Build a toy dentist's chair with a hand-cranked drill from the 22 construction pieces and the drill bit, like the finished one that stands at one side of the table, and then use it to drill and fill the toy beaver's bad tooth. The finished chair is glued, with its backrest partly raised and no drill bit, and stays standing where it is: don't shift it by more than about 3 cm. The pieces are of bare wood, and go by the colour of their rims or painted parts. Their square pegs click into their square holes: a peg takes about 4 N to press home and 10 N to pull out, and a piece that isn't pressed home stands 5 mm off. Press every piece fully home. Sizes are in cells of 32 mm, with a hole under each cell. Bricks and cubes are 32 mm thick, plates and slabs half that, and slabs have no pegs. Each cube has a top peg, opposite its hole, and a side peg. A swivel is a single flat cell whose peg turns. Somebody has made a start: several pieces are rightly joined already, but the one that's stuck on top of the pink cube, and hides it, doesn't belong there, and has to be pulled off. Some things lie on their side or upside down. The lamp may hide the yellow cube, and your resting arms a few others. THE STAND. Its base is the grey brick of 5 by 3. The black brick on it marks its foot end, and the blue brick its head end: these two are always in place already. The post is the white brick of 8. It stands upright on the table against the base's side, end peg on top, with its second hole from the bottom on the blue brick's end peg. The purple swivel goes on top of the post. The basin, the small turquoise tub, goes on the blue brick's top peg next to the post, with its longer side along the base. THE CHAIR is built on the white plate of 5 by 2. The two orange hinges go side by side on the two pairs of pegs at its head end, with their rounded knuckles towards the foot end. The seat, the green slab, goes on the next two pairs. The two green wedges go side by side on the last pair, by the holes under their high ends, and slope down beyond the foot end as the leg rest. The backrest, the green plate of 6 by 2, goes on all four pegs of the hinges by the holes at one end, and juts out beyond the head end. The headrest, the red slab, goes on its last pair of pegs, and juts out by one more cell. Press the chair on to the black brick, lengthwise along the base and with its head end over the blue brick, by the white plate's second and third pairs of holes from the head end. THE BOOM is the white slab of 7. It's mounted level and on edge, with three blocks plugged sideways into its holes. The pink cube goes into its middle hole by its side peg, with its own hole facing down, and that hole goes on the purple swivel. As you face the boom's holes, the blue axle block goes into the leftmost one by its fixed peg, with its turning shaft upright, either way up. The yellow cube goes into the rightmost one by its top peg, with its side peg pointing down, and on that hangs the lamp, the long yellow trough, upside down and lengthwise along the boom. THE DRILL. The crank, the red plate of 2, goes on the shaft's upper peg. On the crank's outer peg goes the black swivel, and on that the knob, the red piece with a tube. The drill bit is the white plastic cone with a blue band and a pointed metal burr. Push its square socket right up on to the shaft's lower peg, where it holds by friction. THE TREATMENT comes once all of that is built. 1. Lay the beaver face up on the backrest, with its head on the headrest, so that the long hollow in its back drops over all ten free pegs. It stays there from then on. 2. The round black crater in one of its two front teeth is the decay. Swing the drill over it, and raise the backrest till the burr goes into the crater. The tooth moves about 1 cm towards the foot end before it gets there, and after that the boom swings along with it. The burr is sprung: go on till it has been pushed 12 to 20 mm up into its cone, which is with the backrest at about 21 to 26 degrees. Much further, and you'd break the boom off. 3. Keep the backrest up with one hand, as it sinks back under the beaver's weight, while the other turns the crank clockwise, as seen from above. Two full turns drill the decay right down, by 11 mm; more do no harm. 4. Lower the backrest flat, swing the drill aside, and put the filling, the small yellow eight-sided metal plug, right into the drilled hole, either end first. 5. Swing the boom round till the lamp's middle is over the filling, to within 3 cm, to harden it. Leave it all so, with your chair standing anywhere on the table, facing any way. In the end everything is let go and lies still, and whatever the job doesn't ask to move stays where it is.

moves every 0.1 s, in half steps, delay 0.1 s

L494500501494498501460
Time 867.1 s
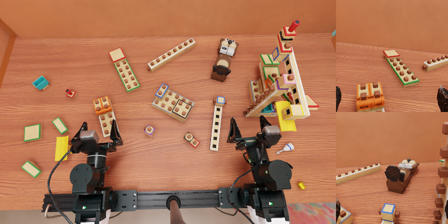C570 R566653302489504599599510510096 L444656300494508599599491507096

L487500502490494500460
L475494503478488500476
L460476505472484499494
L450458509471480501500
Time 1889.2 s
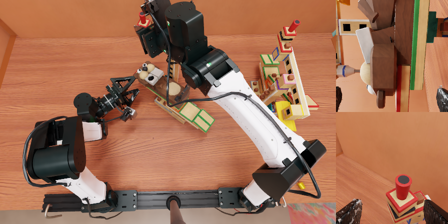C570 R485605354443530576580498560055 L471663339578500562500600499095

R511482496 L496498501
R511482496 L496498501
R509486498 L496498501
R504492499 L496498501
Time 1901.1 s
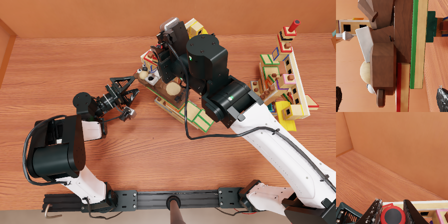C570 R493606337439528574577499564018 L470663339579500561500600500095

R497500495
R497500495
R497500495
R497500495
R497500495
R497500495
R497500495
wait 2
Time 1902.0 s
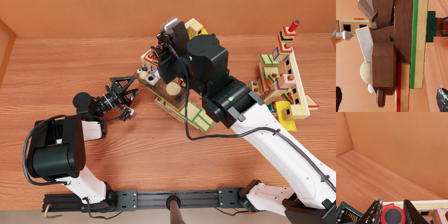C570 R493606336438528574576499564018 L470663339579500561500600500095

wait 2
R500500500500502500540 L511500508
R500500500500502500540 L521500518
R502498502502502500522 L530500526
R502496502 L540502528
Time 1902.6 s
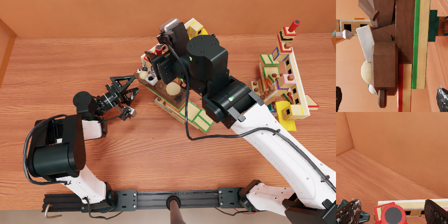C570 R493607336438529573576499565058 L471662340579500561500600501095

R502496502 L539502530496500499500
R502492502 L537502531
R502492502 L526488523
R502492502 L516478513
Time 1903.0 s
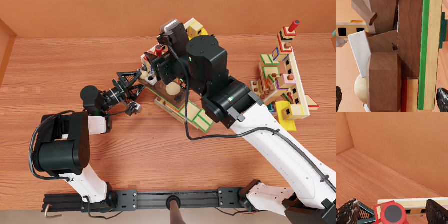C570 R493608336438529573576499565060 L477662344580500560500600500095

R502492502 L509472506
R502492502 L510458502
R502490500 L512450502508500501500
R502490500 L512452500508500501500
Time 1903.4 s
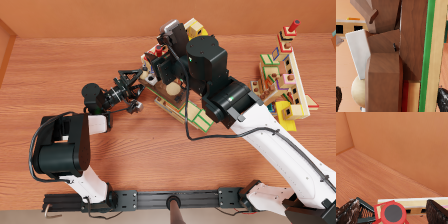C570 R493608336438529573576499565060 L477661345580502560500600496095

R507490497 L512454500508500501500
R509492496 L513450498510500502500
R509494494 L515444497514500501500
R511494494 L517438497516502501500
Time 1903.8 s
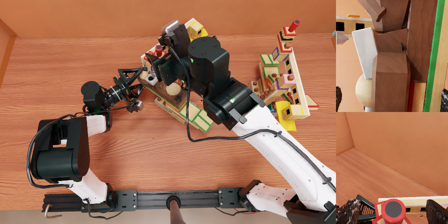C570 R494607335438529573576499565060 L477660345579504561500600492095

R511494494 L517436495514502501500
R511494494 L517436495514502501500
R509494496 L520434493514502501500
R509494496 L522434494514504501500
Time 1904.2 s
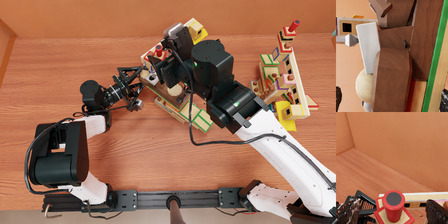C570 R495607333438529573576499565060 L477658345578504562500600493095

R509496496502502500500 L522434492514504501500
R511498496 L524434492514504501500
R513498496 L524434490514504501500
R514498499 L524436490514506501500
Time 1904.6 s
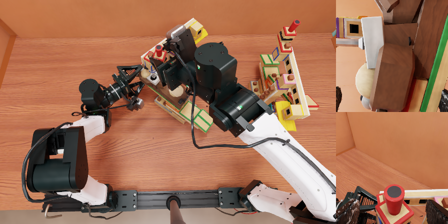C570 R496607332438528573576499565060 L478655344578504563500600493095

R512496500 L524440490514506501500
R512496502500504500500 L526440491514506501500
R514498501 L527438489516506501500
R514500503 L527438489516508501500
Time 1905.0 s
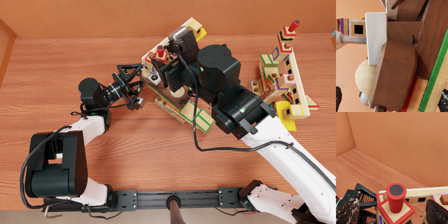C570 R497607331438528573576500565060 L478653344577505564500600492095

R511498504 L527442489516508501500
R509500506 L524448490516508501500
R507502507 L524448490516508501500
R507502507 L524448490516508501500
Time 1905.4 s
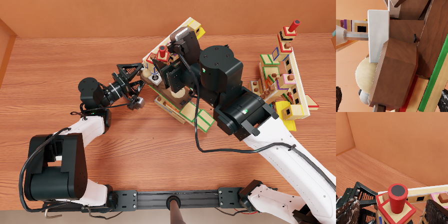C570 R498606330438528573576500565060 L478652344577505564500600492095

R507500507 L524448490516508501500
R507500507 L524448490516508501500
R507500507 L524448490516508501500
R505500507 L522456492514508501500
R505500507 L513474494508506500500
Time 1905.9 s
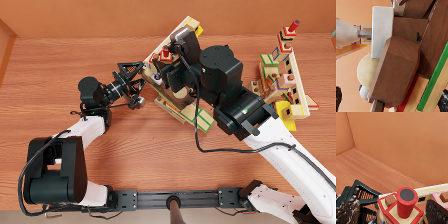C570 R498606330438528573576500564060 L480648343578502563500600496095

R505500507 L507492495
R505500507 L505496497
R505500505 L505496497
R503500505 L505496497
